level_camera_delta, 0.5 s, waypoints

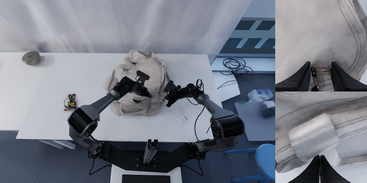R 180 838 444, -45 86 26, 53 2 85, 0. L 30 765 454, 35 87 36, 78 -6 -62, 27. Camera 945, -1 86 51, 100 1 0

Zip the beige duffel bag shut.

R500500500 L546496478508539497473
